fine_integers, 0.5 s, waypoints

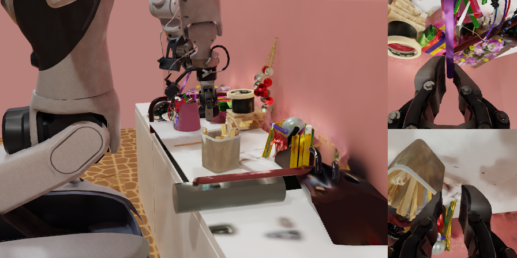R 373 -96 126, 7 -2 -100, 20 98 -1, 20. L 381 203 218, 34 32 -88, -69 72 -1, 8. Camera 49 -1295 466, 22 93 -29, 97 -23 0
37269,-9625,12574,3135,30508,-198,1995,38058,20300,21821,-10030,24785,2441,755

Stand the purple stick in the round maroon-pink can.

37665,-3903,9024,536,31672,-70,2109,38316,22265,22469,-8548,23291,2998,344
